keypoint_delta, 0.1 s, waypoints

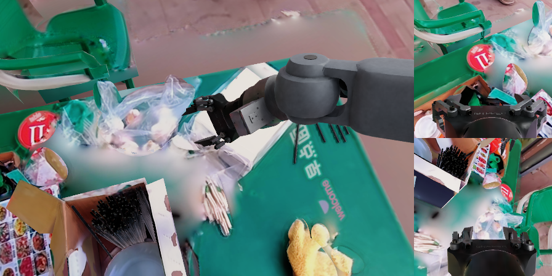R -33 685 391, -63 75 21, -41 -55 72, 60. L -566 862 381, 19 81 55, 96 -3 -28, 102. Camera 1020, 0 88 47, 100 0 0

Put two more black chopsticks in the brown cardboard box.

R523518523507502520507502506
